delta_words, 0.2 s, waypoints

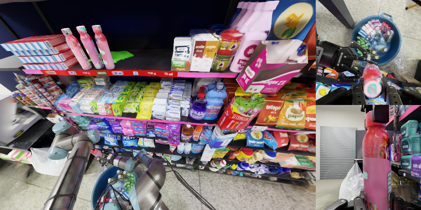R -573 878 324, -96 0 29, 29 0 96, 41. L -569 750 320, 0 100 1, -100 0 -4, 33. Camera 1773, -6 70 71, 100 8 0

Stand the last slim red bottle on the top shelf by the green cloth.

R up 3 cw 1 close 39 L right 0 tipaway 10 open 25
